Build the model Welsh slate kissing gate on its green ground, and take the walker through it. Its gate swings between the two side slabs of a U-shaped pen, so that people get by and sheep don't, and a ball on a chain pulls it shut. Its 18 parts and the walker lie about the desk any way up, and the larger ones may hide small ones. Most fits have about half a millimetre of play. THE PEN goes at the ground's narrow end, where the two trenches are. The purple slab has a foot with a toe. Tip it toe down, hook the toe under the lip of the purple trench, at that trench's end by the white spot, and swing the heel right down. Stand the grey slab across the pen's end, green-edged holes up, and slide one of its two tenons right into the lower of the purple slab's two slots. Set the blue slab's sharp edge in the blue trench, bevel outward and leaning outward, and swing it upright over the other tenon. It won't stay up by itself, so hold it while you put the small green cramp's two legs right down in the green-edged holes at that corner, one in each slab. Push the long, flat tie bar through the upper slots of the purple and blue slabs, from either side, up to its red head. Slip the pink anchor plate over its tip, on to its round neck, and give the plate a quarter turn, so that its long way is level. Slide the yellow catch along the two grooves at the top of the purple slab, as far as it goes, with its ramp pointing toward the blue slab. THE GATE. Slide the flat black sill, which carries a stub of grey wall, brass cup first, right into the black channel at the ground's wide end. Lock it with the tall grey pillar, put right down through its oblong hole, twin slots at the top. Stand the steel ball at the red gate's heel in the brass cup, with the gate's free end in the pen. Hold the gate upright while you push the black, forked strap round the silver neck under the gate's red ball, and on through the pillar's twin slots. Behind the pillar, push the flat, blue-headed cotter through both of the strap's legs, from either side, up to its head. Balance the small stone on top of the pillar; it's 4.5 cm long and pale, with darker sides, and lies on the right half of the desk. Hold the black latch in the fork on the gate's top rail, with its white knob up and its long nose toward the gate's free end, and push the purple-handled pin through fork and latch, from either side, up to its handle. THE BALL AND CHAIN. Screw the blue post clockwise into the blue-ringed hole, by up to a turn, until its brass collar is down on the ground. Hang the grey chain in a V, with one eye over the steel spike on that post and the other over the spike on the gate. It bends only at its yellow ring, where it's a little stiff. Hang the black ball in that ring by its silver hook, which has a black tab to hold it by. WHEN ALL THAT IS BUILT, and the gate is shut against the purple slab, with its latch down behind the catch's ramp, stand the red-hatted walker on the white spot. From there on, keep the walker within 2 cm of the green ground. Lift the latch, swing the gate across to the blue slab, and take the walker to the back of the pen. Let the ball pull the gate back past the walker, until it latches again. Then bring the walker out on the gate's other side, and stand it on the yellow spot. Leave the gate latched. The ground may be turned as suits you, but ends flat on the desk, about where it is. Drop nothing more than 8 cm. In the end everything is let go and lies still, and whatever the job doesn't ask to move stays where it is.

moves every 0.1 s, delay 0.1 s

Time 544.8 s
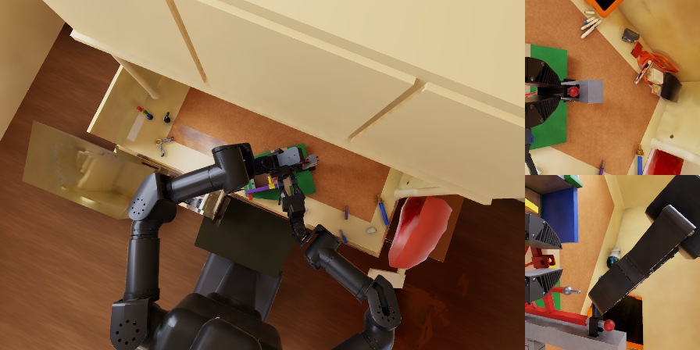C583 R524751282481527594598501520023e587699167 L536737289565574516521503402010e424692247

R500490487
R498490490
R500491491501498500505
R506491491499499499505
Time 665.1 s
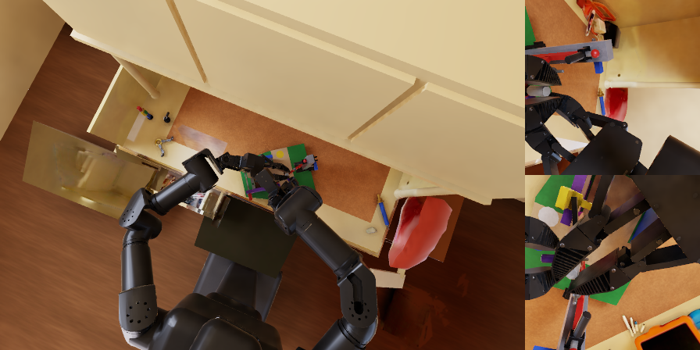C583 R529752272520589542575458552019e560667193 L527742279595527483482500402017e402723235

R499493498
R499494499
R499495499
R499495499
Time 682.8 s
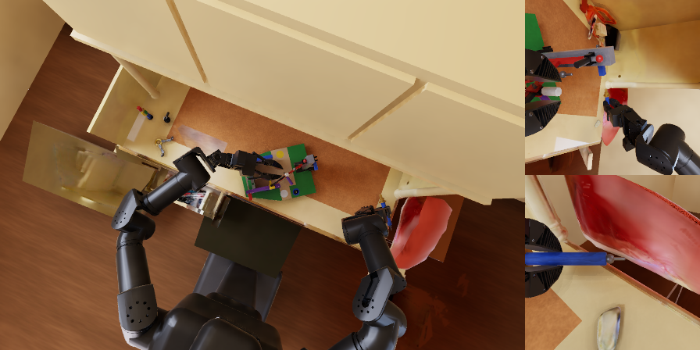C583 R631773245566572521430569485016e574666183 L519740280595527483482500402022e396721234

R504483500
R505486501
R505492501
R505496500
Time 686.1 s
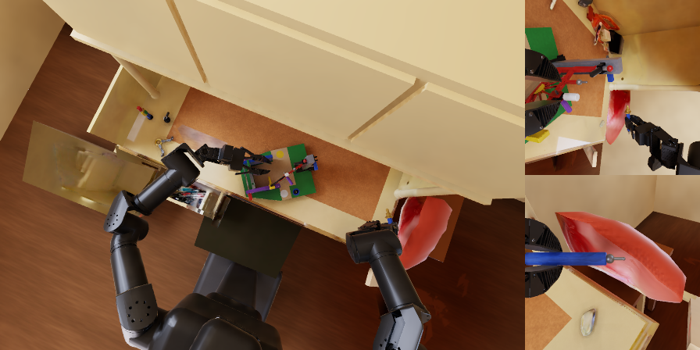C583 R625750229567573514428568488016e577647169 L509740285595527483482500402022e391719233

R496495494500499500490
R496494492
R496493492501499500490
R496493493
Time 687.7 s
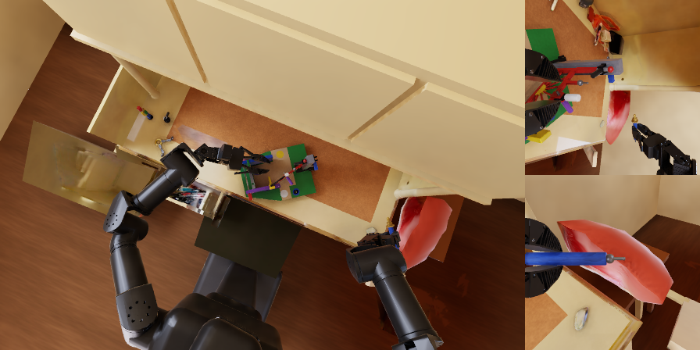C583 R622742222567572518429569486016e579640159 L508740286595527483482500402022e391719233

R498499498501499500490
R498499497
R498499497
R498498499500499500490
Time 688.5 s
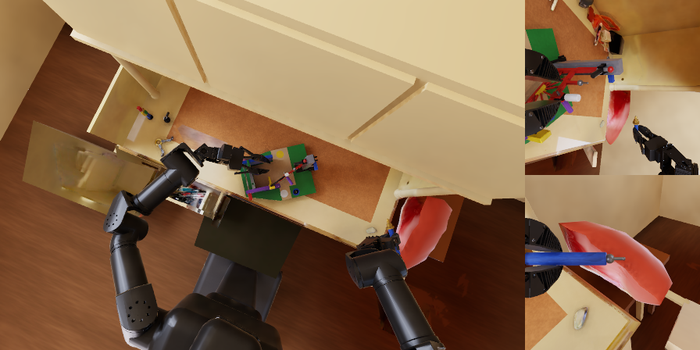C583 R621741221567571520430570485016e580639156 L508740286595527483482500402022e391719233

R498500498
R498499499
hold
hold
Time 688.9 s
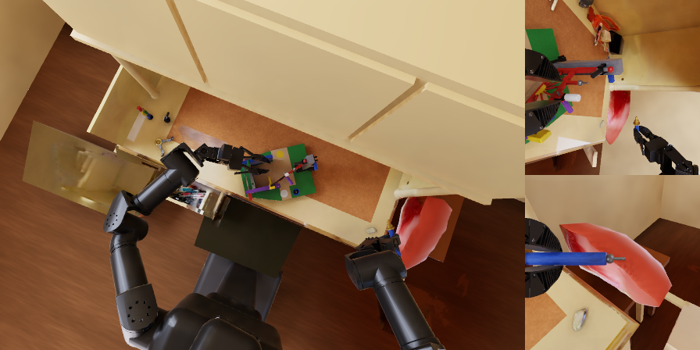C583 R621740220568571520431571485016e580639155 L508740286595527483482500402022e391719233

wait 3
R499501500501500501490e502501497
R498503499503502503490e505502493
R497505498506505506490e508503488
R495507497509508510490e511505481
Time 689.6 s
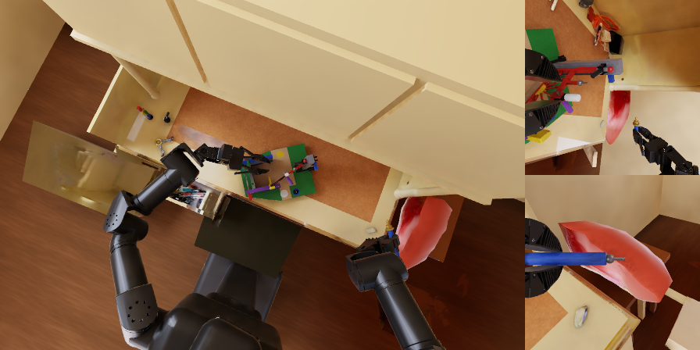C583 R620741220566572521428569489016e581639153 L508740286595527483482500402022e391719233

R494508498512510513490e514508476
R491509499515512515490e517512471
R489509501517515518490e518516467
R487507504518517520490e518520464
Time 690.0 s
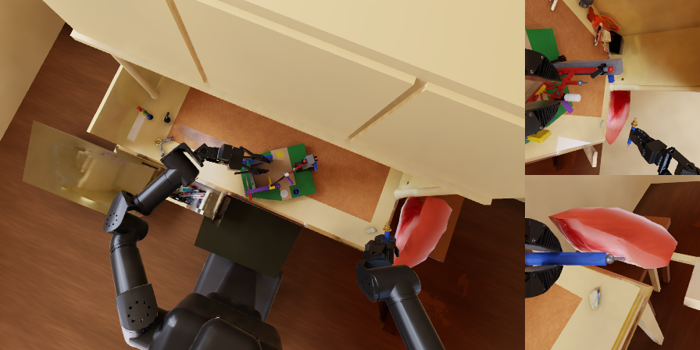C583 R617745219554580526416553513016e587644143 L508740286595527483482500402022e391719233

R486504508521518522490e518525462
R485501511523520524490e517531459
R484498513523522526490e515537459
R485494517524523527490e512543461
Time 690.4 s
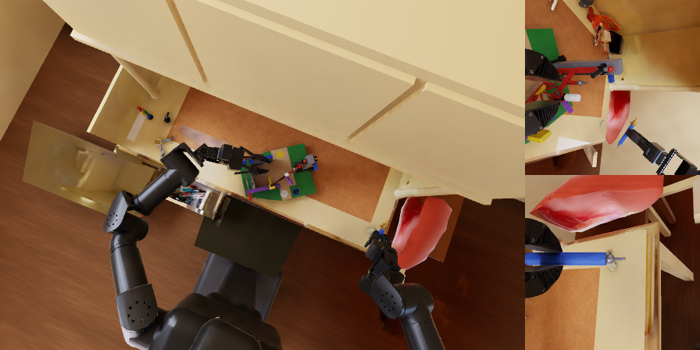C583 R610747223535586539414513549016e594655127 L508740286595527483482500402022e391719233

R487491519525524529490e509548463
R487490520524524531490e505554466
R488488521523524533490e501559472
R488487521522524534490e496563477
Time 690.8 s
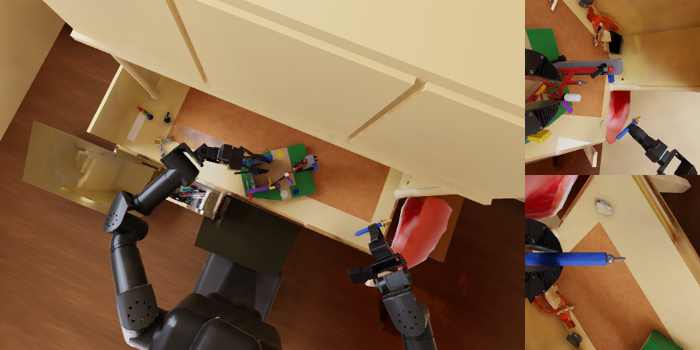C583 R605743231515579559443458571016e597676112 L508740286595527483482500402022e391719233

R490489519520524536490e491562483
R482490521518521538490e488564492
R482490521516520538490e483565499
R477493522514517539490e479564506
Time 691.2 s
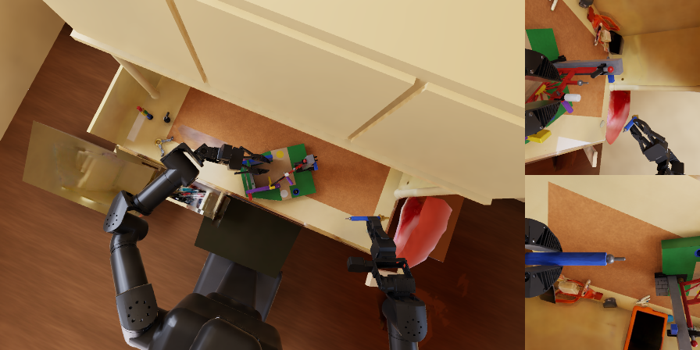C583 R600739239499564577501423564016e593702106 L508740286595527483482500402022e391719233

R471493524512514539490e475561513
R465493525510511538490e472556519
R458490525509507538490e470551524
R454488525507503537490e468546527
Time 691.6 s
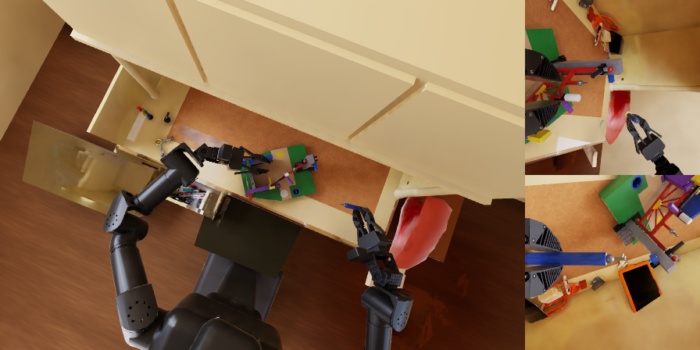C583 R587737248483547587556432547016e583727112 L508740286595527483482500402022e391719233

R451485525506501534490e467540531
R447481524505498532490e467534532
R445478521504495530490e468528532
R447475518504494526490e469522531
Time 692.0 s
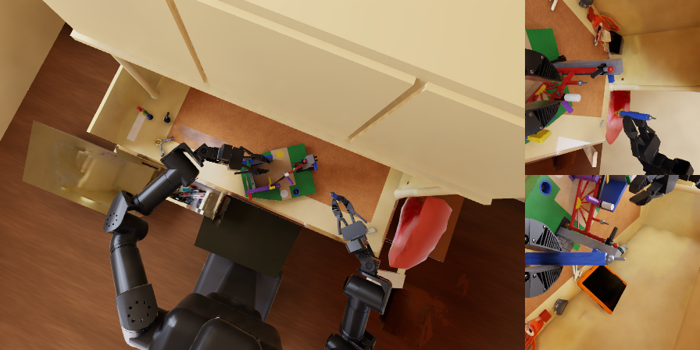C583 R566732258464527589583466544016e570743124 L508740286595527483482500402022e391719233

R450474515503494523490e471518528
R454474511503493520490e474513526
R461475508503493516490e478509522
R468480505502494512490e483506518
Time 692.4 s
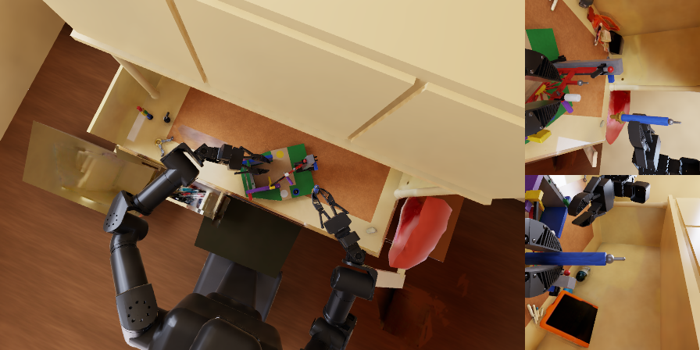C583 R546722263449510586585492552016e558750135 L508740286595527483482500402022e391719233

R477484503501496508490e487504513
R487490502501498505490e492502508
R494494501e497501503
R499498501
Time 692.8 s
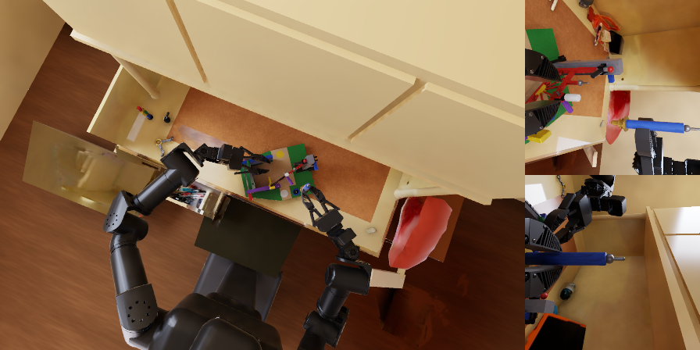C583 R538717264444503583583500556016e554752140 L508740286595527483482500402022e391719233

hold
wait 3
R500505500
R500512500
R500518500
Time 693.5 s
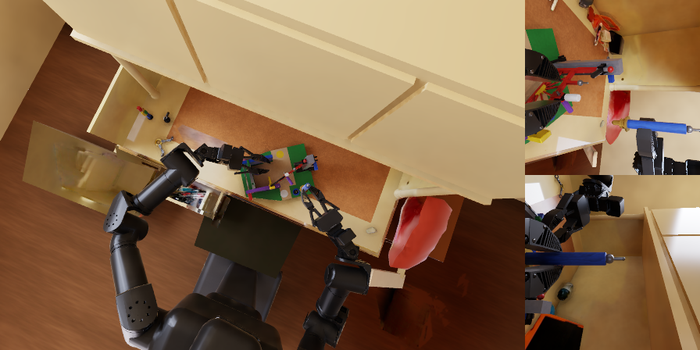C583 R537717264444502583583499556016e554752139 L508740286595527483482500402022e391719233

R500516500e507498490
R500515500e509497490
R501518499
R500519499
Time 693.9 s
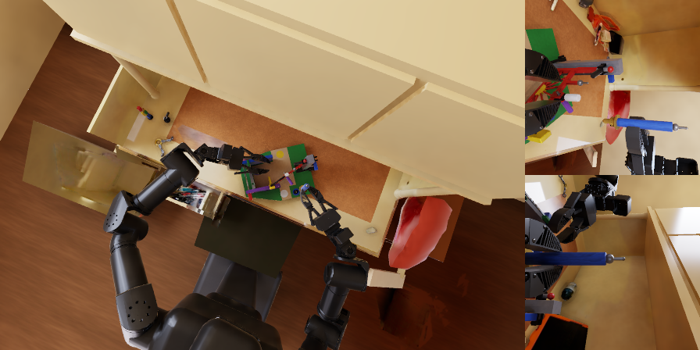C583 R537722264444502583583499556016e555752136 L508740286595527483482500402022e391719233

R501518499
R500518500
R500518500e504499493
R500516499e506498493
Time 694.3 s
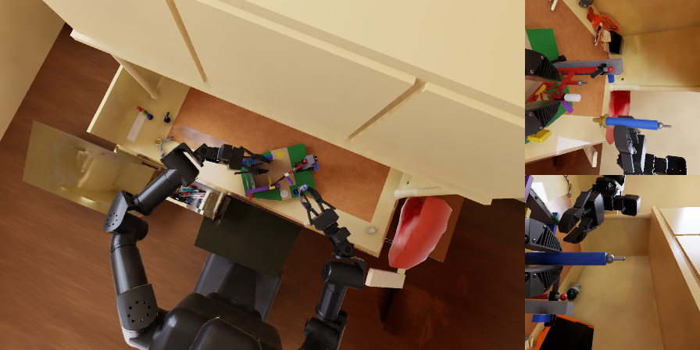C583 R537728265444502583583499556016e554752134 L508740286595527483482500402022e391719233

R501517499
R500517499
R500519499
R500518499
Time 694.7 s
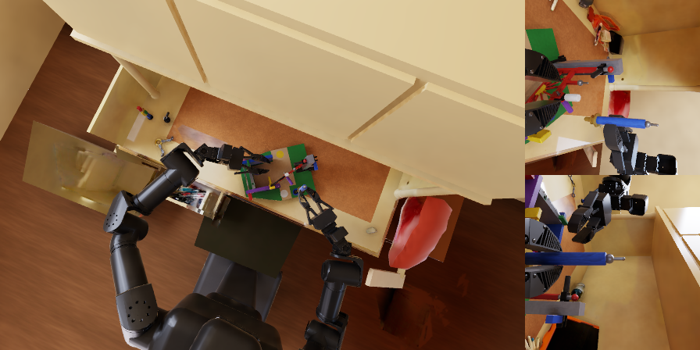C583 R537734264444502583583499556016e555752131 L508740286595527483482500402022e391719233

R500518500
R500518500
R499517499e503499496
R499516499e505498496
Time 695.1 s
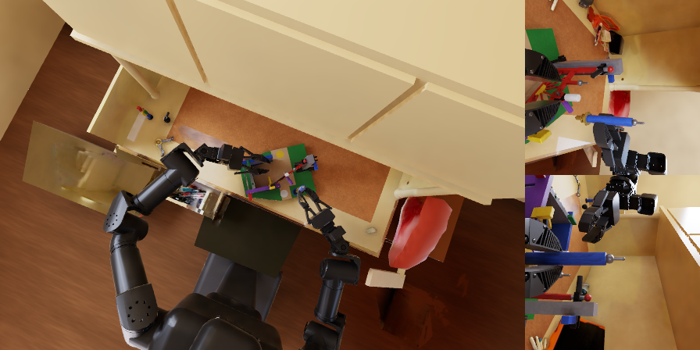C583 R537740265444502583583499556016e553752130 L508740286595527483482500402022e391719233

R501516499
R500514499
R500513499
R500512499
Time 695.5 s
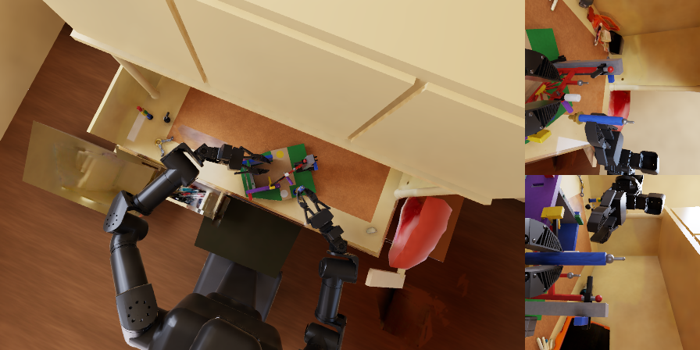C583 R537744264444502583583500556016e554752129 L508740286595527483482500402022e391719233

R500511499
R500510499
R499509500
R499509500
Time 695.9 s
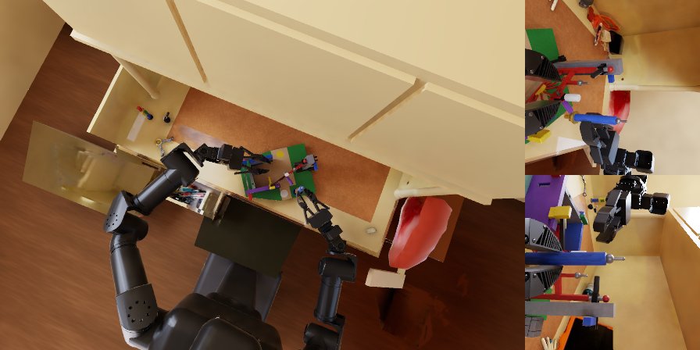C583 R537748264444502583583500556016e554752129 L508740286595527483482500402022e391719233

R499508499e505498499
R500507499e506498498
R501507499
R501505500
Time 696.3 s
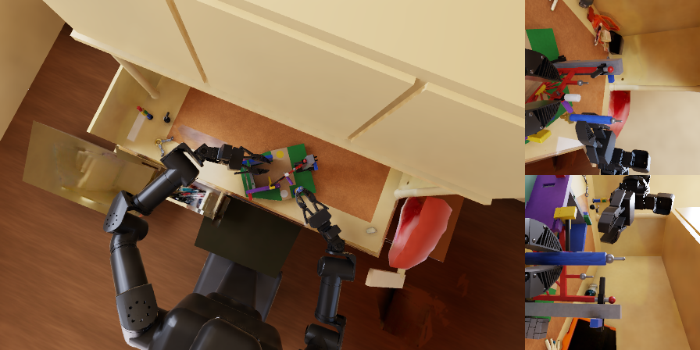C583 R537750264444502583583500556016e554752129 L508740286595527483482500402022e391719233

R501504500
R500504500
R500504499
R500504499
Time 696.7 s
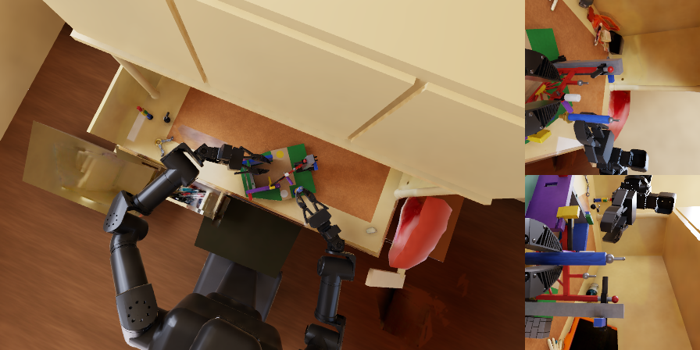C583 R537751264444502583583500556016e554752129 L508740286595527483482500402022e391719233

R500505500
R500505500
R499505499
R500504499
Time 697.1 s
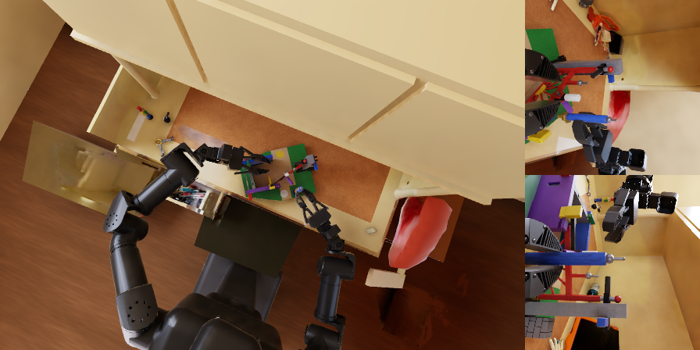C583 R537752264444502583583500556016e554752129 L508740286595527483482500402022e391719233

R500505499
R499505500
R499505500
R499504499
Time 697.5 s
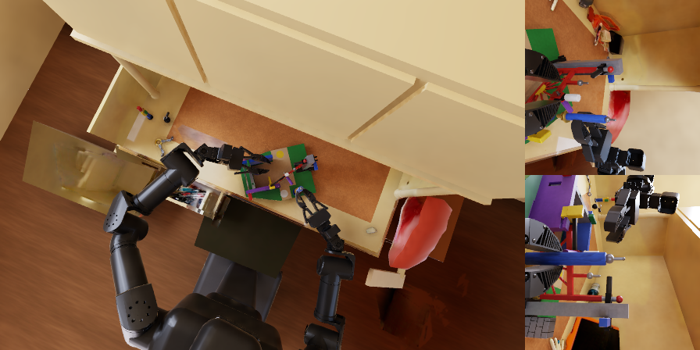C583 R537753264444502583583500556016e554752129 L508740286595527483482500402022e391719233

R500503499e504498499
R500502499e505498499
R501503499
hold
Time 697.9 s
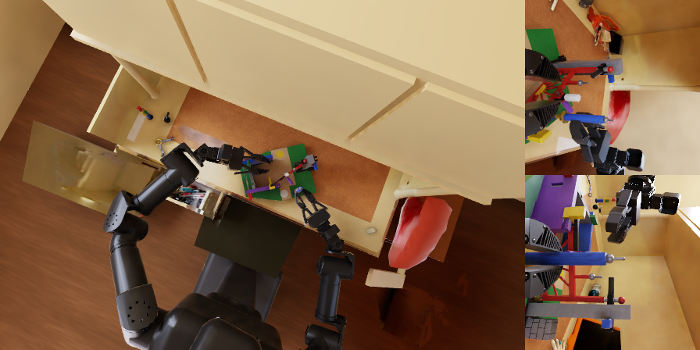C583 R537754264444502583583500556016e555752129 L508740286595527483482500402022e391719233

hold
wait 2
L499496495499498501540
L499493491497496501540
L499493490497497501537
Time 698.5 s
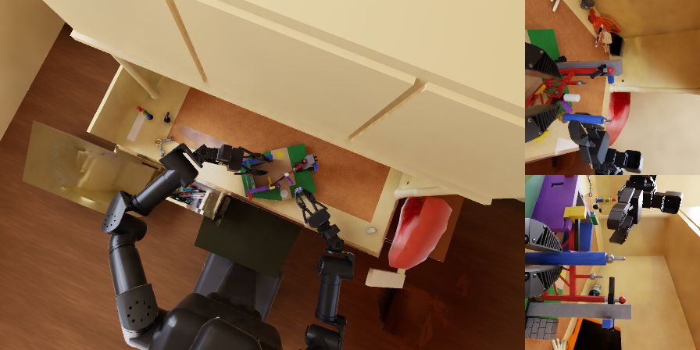C583 R537754264444503583583500556016e555752128 L508738285595527485485499401042e389719232

L499496488496496501519
L498496486495495502509
L498497484495495502500
L498496485495495502500
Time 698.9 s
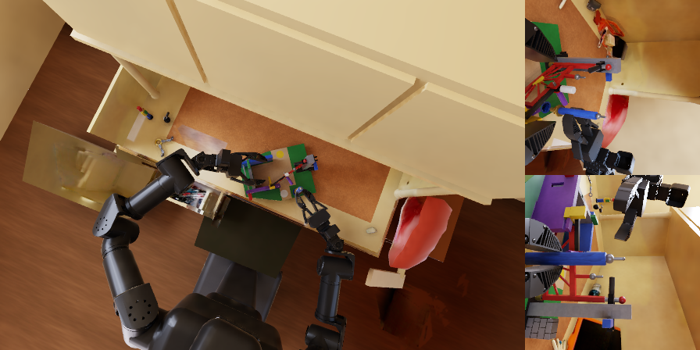C583 R537754264444503583583500556016e555752128 L507736281595528490492492401069e384717230

L498498487496496501500
L499498487497497501500
L499500485496496502500
L499499484496496501500
